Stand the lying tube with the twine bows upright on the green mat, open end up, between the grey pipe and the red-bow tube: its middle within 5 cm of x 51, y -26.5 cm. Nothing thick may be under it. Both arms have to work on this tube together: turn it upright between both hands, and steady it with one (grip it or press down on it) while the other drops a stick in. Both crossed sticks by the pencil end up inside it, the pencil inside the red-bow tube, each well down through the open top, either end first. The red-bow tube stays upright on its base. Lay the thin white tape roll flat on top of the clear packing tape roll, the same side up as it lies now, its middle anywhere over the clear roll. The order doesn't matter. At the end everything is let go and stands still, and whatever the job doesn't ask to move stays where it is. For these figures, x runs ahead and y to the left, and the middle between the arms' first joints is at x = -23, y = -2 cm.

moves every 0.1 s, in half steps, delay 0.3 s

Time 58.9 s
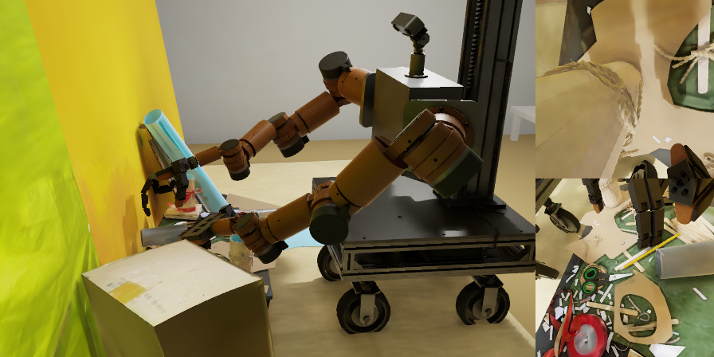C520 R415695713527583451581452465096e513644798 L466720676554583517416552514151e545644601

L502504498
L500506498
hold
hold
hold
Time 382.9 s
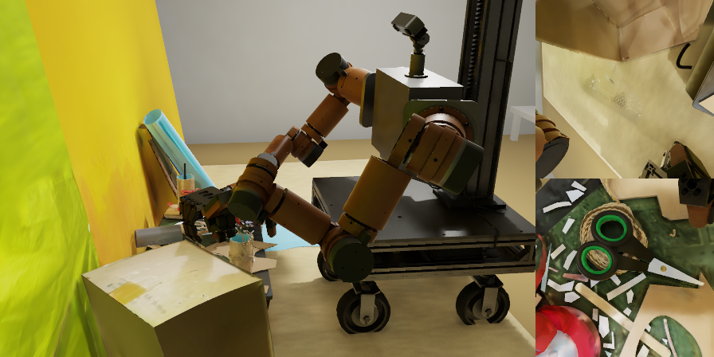C520 R447722706510597476599491506048e528661808 L492682622554580474421559519151e547660569

hold
R500500500
hold
hold
hold
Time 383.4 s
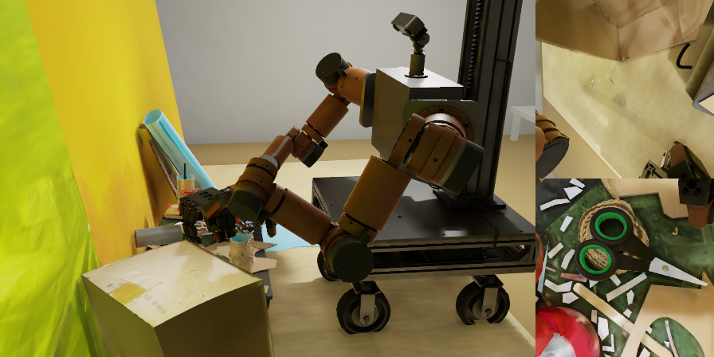C520 R447723706510597476599491506048e528661808 L492682622554580474421559519151e547660569

R502500502
R504500504
R502502502
R502504500
R504504498
R507502495
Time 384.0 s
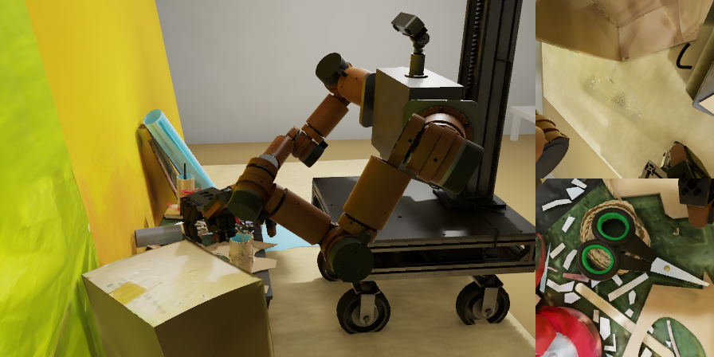C520 R447723707510597476599491506048e528661808 L492682622554580474421559519151e547660569

R507500495
R506500497
R506500497
R506500497
R504500496
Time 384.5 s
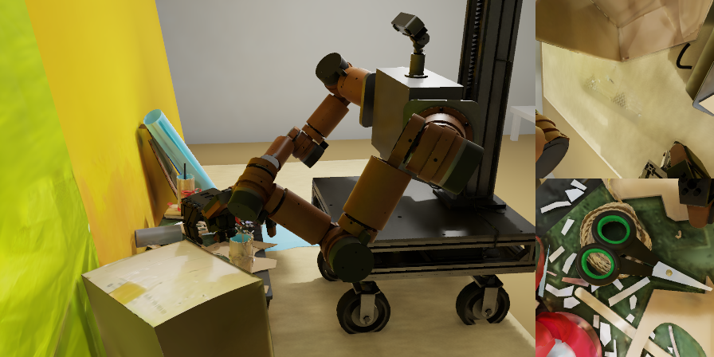C520 R448723706510597476599491506048e529661808 L492682622554580474421559519151e547660569

R504500496
R504500496
R504500496
R504500496
R504500496
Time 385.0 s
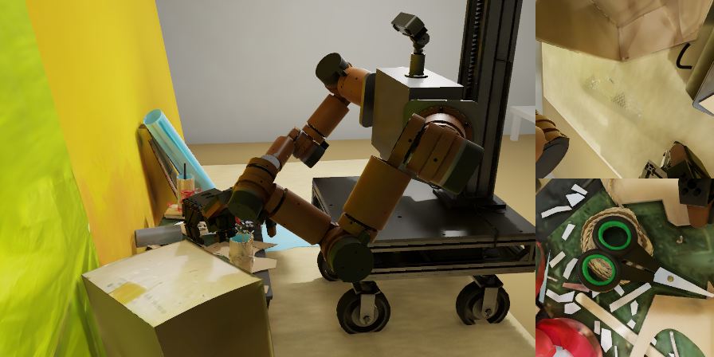C520 R450723705510597476599491506048e529662807 L492682622554580474421559519151e547660569

R504500498
R504500498
R504500496
R504500496
R504500496
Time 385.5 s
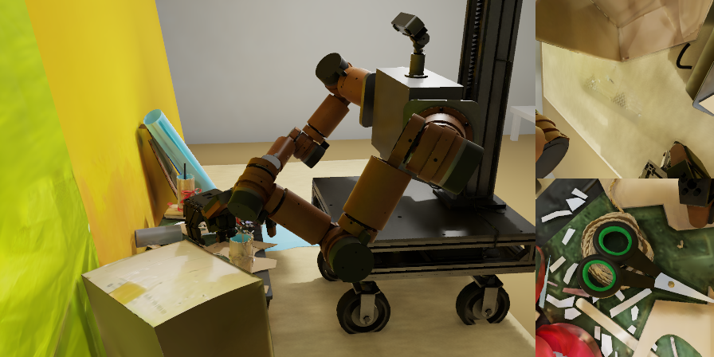C520 R450723704510597476599491506048e529662807 L492682622554580474421559519151e547660569

hold
hold
hold
hold
hold
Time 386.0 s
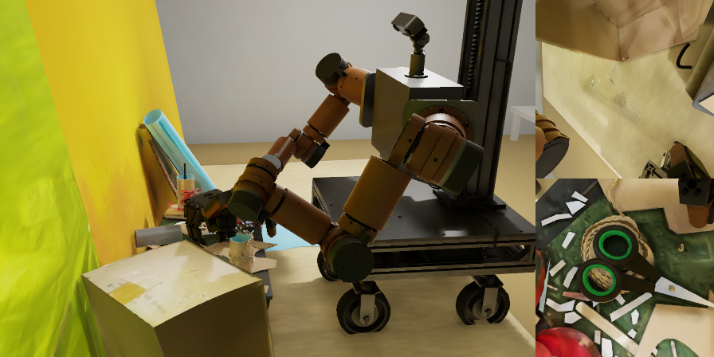C520 R451723704510597476599491506048e530662807 L492682622554580474421559519151e547660569

R506500497
R513500493
R515500492
R515500490
R503500488500508500500
R493500487500516500500
R497500490498510500500
R497500492498508500500
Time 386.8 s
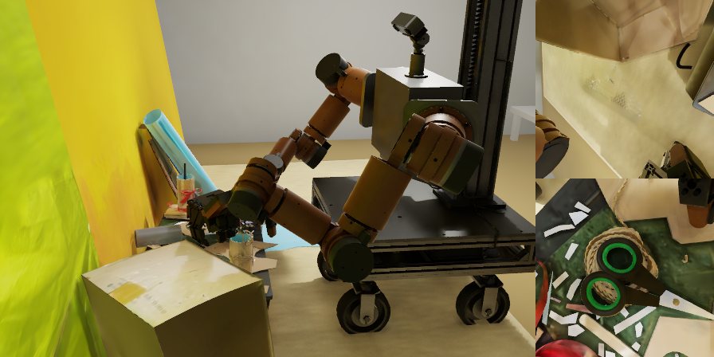C520 R454723702510597477600491504048e531663806 L492682622554580474421559519151e547660569

R493500493502514500500
R495498491500512500500
R495498489498510498500
R493500491500510500500
R495500491500510500500
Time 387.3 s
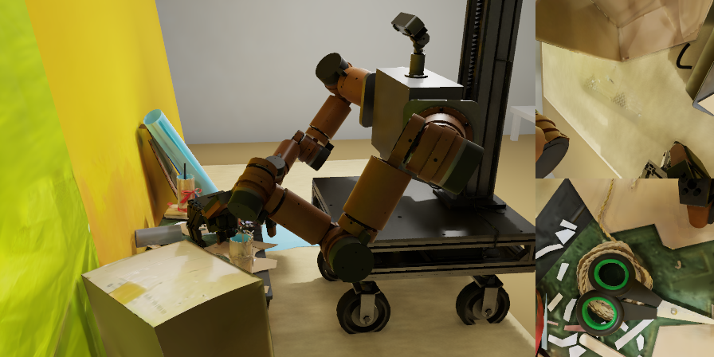C520 R452723700507597476599491493048e533663799 L492682622554580474421559519151e547660569

R497500494500508500500e492488479
R497498494500506500500e490488483
R494500497502506500500
R494500495500508500500
R496498496500506500500
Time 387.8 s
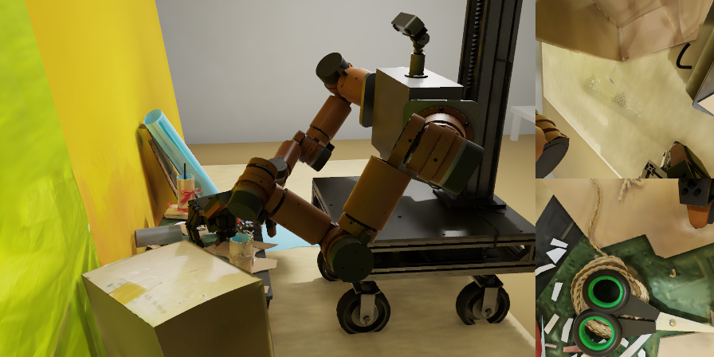C520 R451723698505597475598491484048e533662793 L492682622554580474421559519151e547660569

R496498496500504500500
R496500498500506500500
R498500498
R498500496500502500500e491488487
R496500498500504500500e492486483
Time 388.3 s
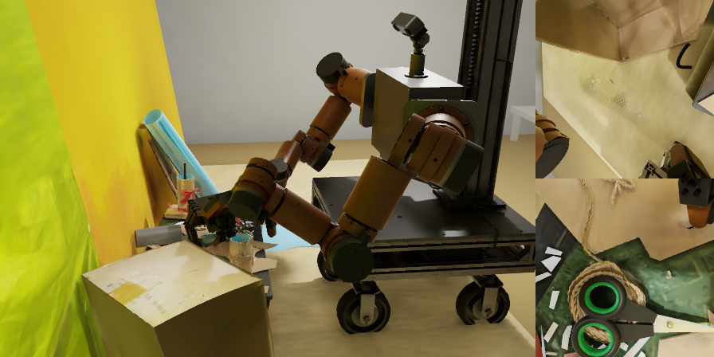C520 R449723697503597475597491478048e534660789 L492682622554580474421559519151e547660569

R494498497500506502500
R496500496
R496500496500504500500
R496498498500506500500
R496498496500506500500
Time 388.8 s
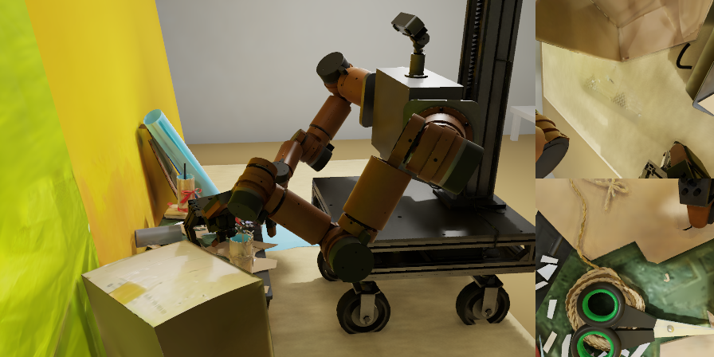C520 R449723696502597474596491474048e534658784 L492682622554580474421559519151e547660569

hold
hold
Re492492497
Re492492497
hold
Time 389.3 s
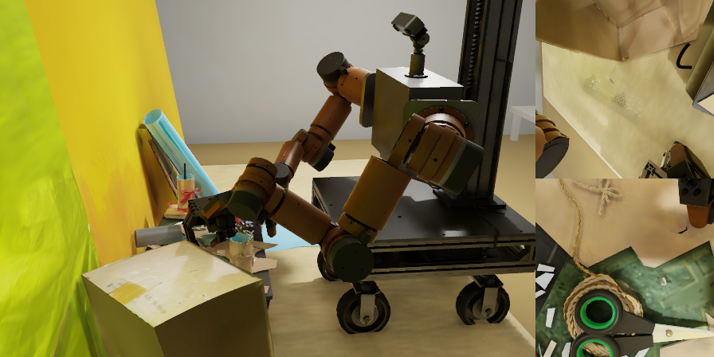C520 R448723696501597474595491470048e535657780 L492682622554580474421559519151e547660569

hold
hold
hold
hold
hold
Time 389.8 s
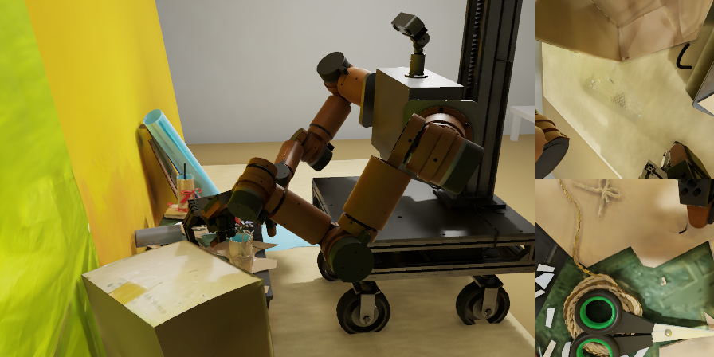C520 R448723696501597474595491470048e534656780 L492682622554580474421559519151e547660569

hold
hold
hold
R502478504 L499474510
R505454507 L498450520
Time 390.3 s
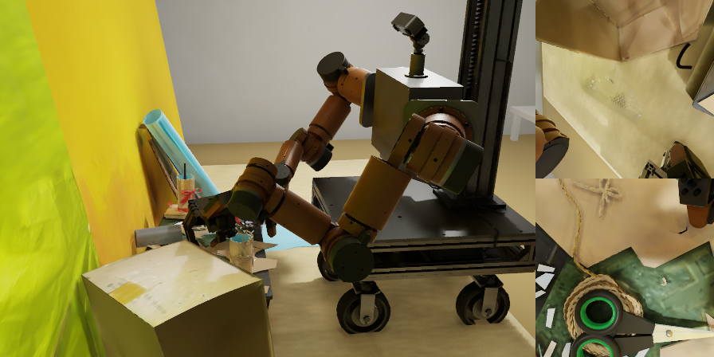C520 R448723696501597474595491470048e533656781 L492682622554580474421559519151e547660569

R501460510498500496506 L496464524502498502500
R497474510499498494506 L495488526
R497476512498498496500 L497496528502496502500
R497476512499498494500 L497494528504496502500
R497478512499498494500e471486531 L499494526504496502500
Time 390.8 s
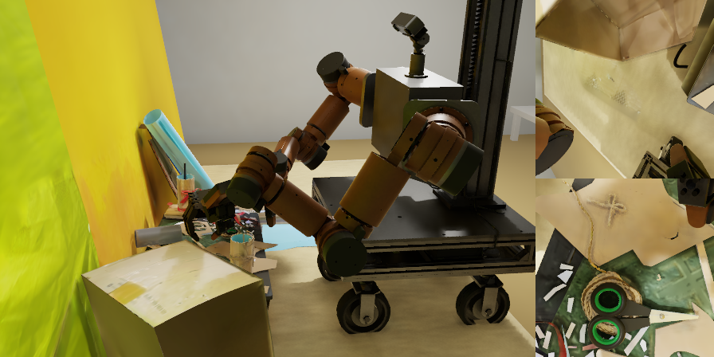C520 R448716697503597475595489470053e529657788 L492675626554581475421558519151e544657572

R497476512498498496500e473484529 L499494528
R497476514500496496500 L497496528502496502500
R495480514499498494509 L497498528504496502500
R490482515499498492509 L499500528504496502500
R490482517499496492500 L499500528
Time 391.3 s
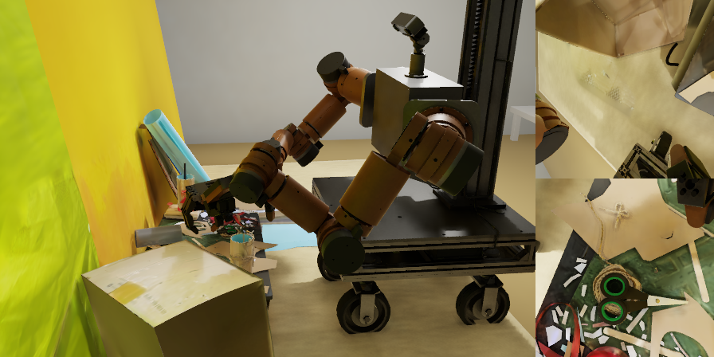C520 R448710700508596474595484473054e523655797 L491674633553582479419556517151e546657576

R490482517499498494500 L497500526502496502500
R490482517499498494500 L497500528504494502500
R490482517499496494500 L499502528e517504532
R490482517499498494500e498502522 L499500528502496502500e515502532
R493488511499498494500e507510513 L500498522
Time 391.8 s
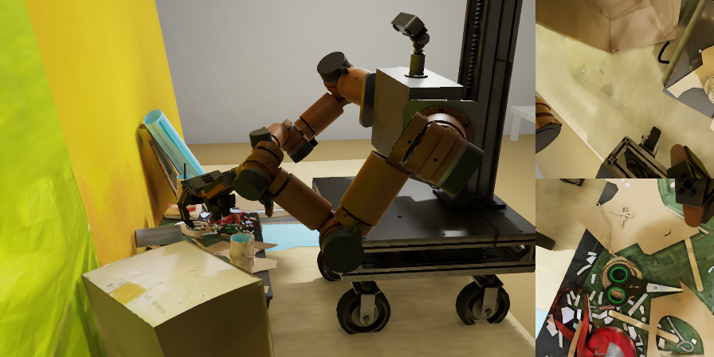C520 R446705704516595474594478476063e519652804 L490673641552584484417554515151e548658581

R493494511499498494508 L498502520502498502500
R486494517498500496508 L498502524504496502500
R482494518498500496500 L499502526504496502500
R484496520500498496500 L499502528502496502500
R484494520500498496500e503504514 L499502528502496502500
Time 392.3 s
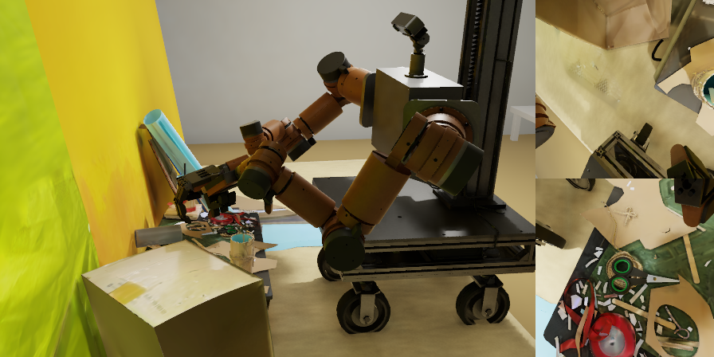C520 R444702708522594473594472478070e517652809 L489674647551585487416552513151e551658586

R482494520500498496500e505508511 L497502528504496502500
R484496516499498494500 L497502528
R489496513 L500500520502498500500
R493498505 L498504520502496502500
R498500502 L498510524
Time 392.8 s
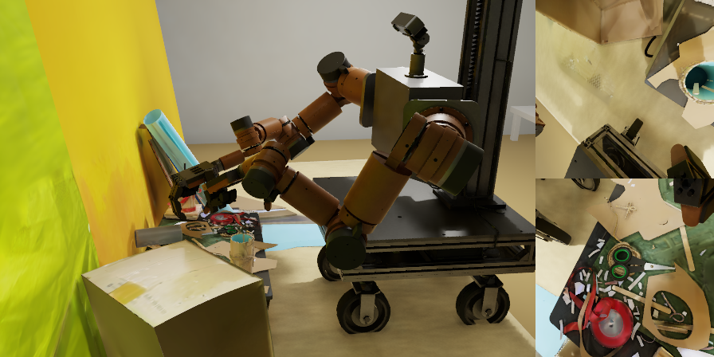C520 R439701713526593474593468480071e517651812 L488674655549587492414550511151e554659590

Re515518495 L497512526502498500500
Re517520494 L497510526504496500500
R504500496 L498510524
R502500498 L498512524502498502500
L497510526502496502500
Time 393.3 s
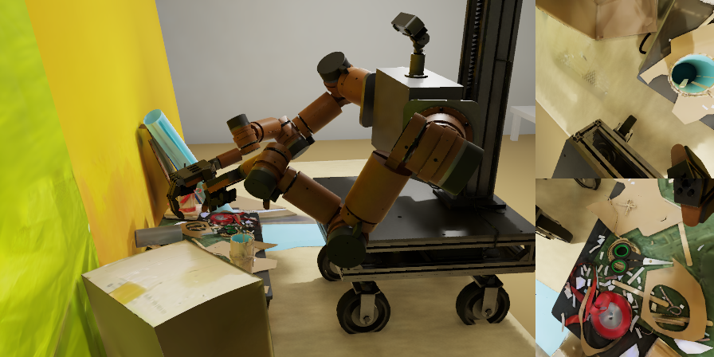C520 R438700715527593474593468480071e517652813 L487676661548587495413549509151e556659593

L500508518
Re515516493 L499512514
Re517518494 L496518516502498502500e503504494
L496520518
L496522518
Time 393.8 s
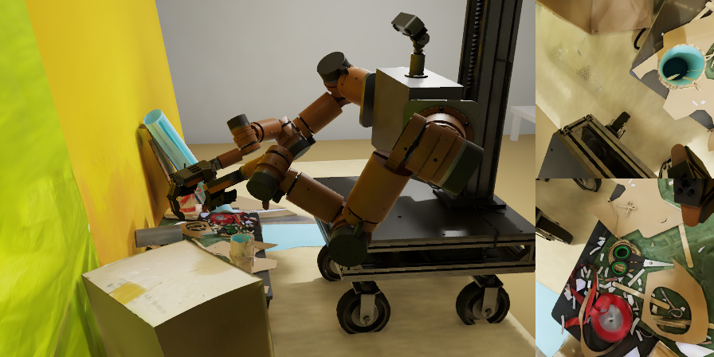C520 R438700714527593474592468480071e517653813 L487678666548588497412548508151e559659596

L496520520
L496520518500498500500
Re513514493 L496520518
Re515516493 L499514512
L499516510
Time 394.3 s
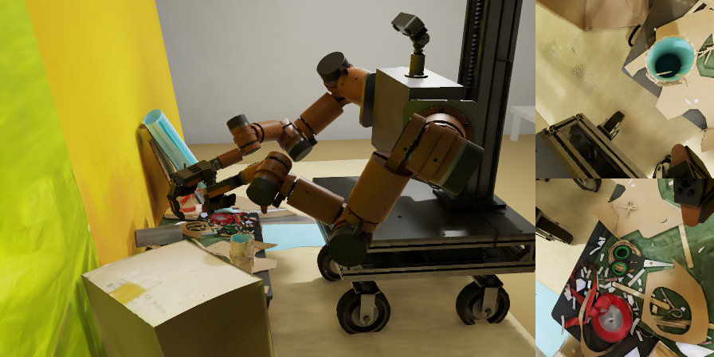C520 R438700714527593474592467480071e519654812 L485684671547588498412547507151e560660596

L497522514
L496524516502500500500
L495522514
L497524512
Re513512493 L497524514
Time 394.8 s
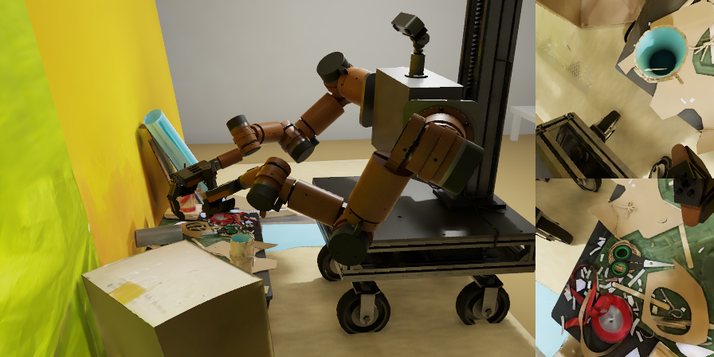C520 R438700714527593474592467480071e521656811 L484689675546589499412546507151e561660598

Re513514491 L496524516
L497516510500498500500e495500491
L497516510e493500489
L495522512
L497522514
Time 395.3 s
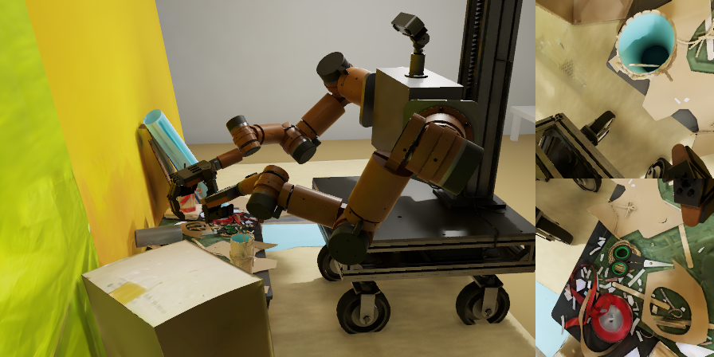C520 R438700714527593474592467480071e522658810 L483696679547589500412546506151e561660598

L497522514
Re511510493 L497522514
Re513512493 L497522514
L497522514502498500500
L497516510
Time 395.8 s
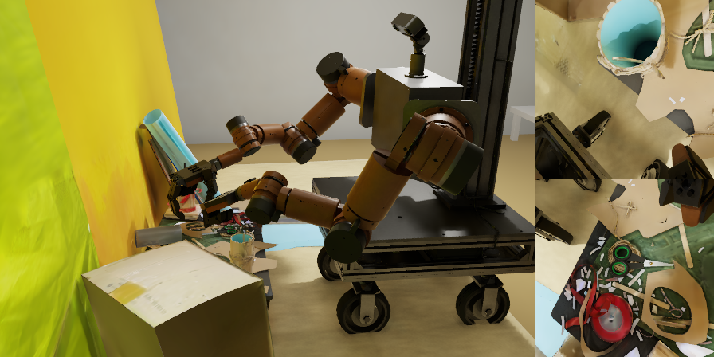C520 R438700714527593474593468480071e522658810 L482701682546589500411546506151e560659598

L499516508e491498491
L497518508e489496489
L498518504
L499516506
Re511510493 L497516506
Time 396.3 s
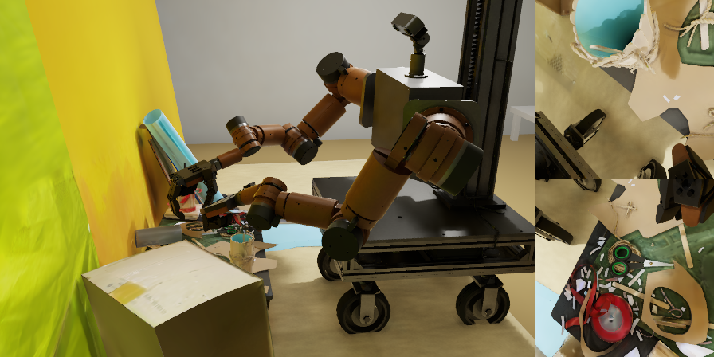C520 R438700714527593474592468480071e524659809 L481707685546589501411546506151e559658598

Re511510493 L498514504
L500512504
L500510504
L500508502
L500504502
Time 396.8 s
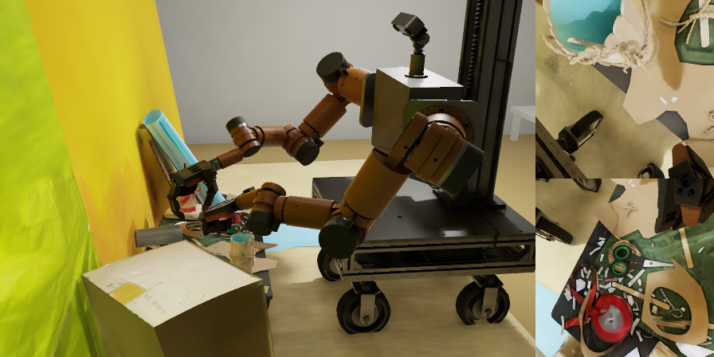C520 R438700714527593474592467480071e525660808 L480711686546589501411546506151e558657598

L500506500e491498489
L500508500e491498487
L498508498
Re509508495 L500506500
Re509508493 L500506500
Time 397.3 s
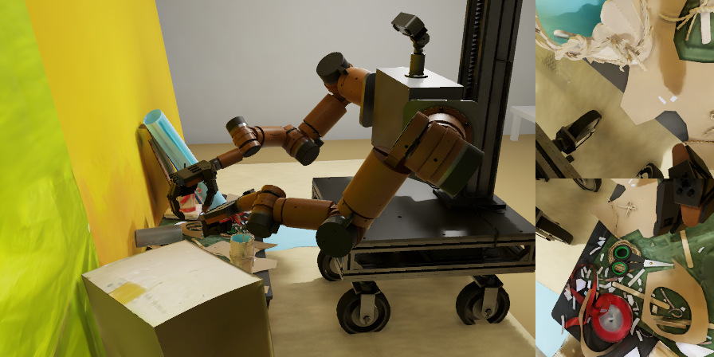C520 R438700714527593474592468480071e525660808 L480713687546589501411546506151e557657597

L500506500
L500504500
L500504500
L500504500
L500504500
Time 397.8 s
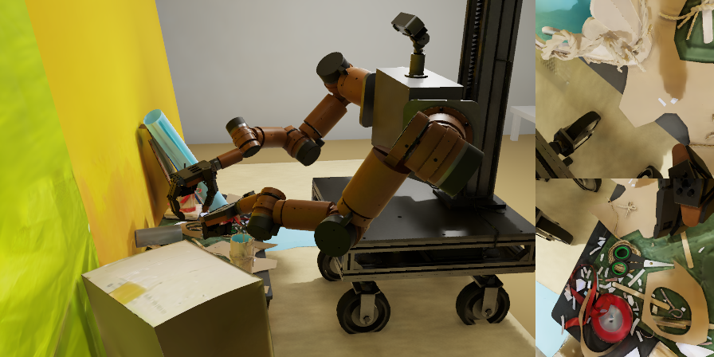C520 R438700714527593474592467480071e526661807 L480714687546589501411546506151e556657596

L500504500
L500506500
L498506500
L500504500
L500504500
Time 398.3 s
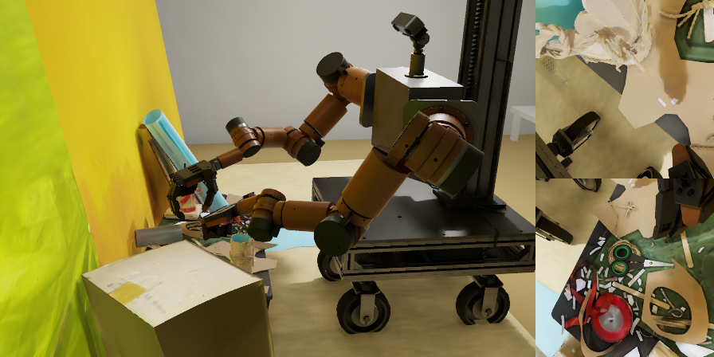C520 R438700714527593474592468480071e526661807 L480716687546589501411546506151e556656596

L500504500e493498491
Le493498491
hold
hold
hold
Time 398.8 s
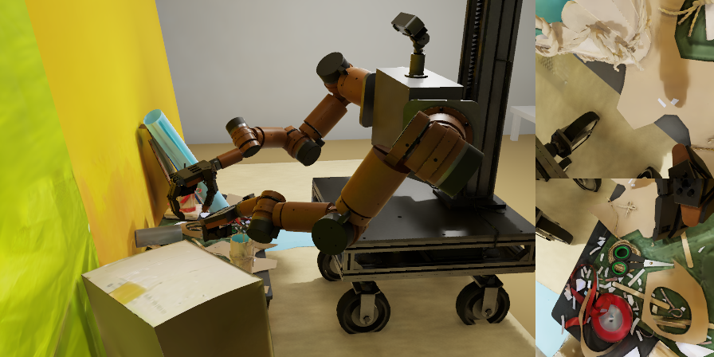C520 R438700714527593474592468480071e526661807 L480717687546589501411546506151e555656595

L500502500
L502504502
L502504502
L502502502
L502504502
L502504502
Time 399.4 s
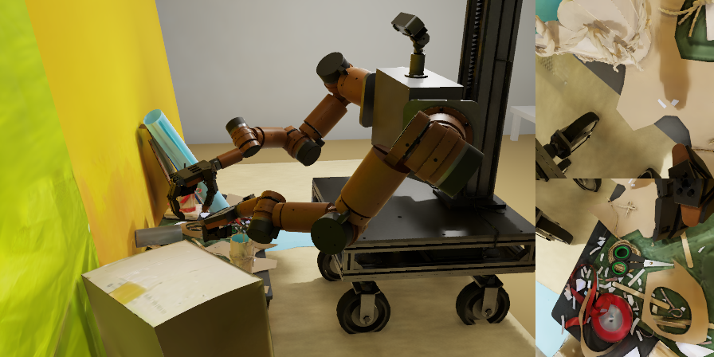C520 R438700714527593474592468480071e526661807 L480717687546589501411546506151e555656595

L500504502
L500504500
L500504500
hold
L500502500
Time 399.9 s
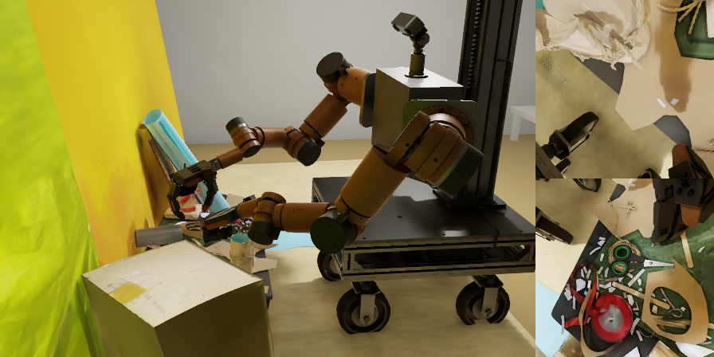C520 R438700714527593474592468480071e526661807 L481718687546589501411546506151e555656595

L500504500
L500504500
L500504500
hold
L500504500
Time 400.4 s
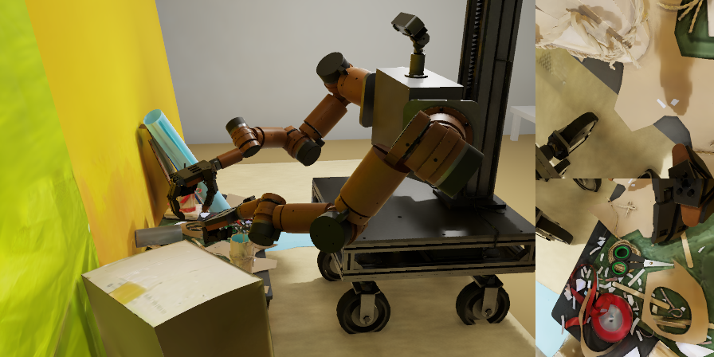C520 R438700714527593474592468480071e526661807 L481719687546589501411546506151e554655595

L500504500e491498489
L500504500e491498489
L498504498
L500504498
L500500500
